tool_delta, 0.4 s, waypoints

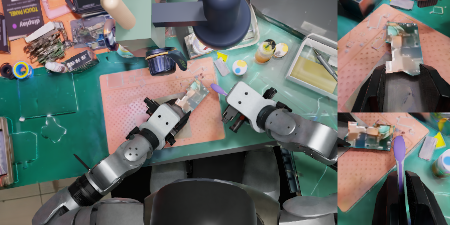R 29 814 55, -58 70 41, 58 1 81, 7. L -78 840 36, 54 60 59, 73 1 -68, 35. Camera 865, -13 99 3, 99 13 0

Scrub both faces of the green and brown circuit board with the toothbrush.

R498500503501500499493 L509517513500502500465
